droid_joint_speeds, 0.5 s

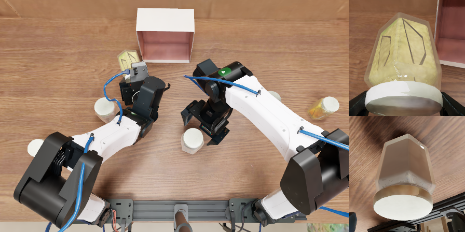R joints 30 104 80 -75 -24 71, 229 -48 124, -31 28 -91, -68 -73 1, 88. L joints -29 98 44 17 -43 -18, 414 155 115, 83 31 -45, 28 -95 -14, 64. Camera 63 35 791, 31 -2 -95, 0 -100 2

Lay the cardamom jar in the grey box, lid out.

[0.00, 0.02, 0.00, 0.00, 0.00, 0.00, 0.05, 0.03, 0.19, -0.32, 0.87, 0.53, -0.10, 0.75]
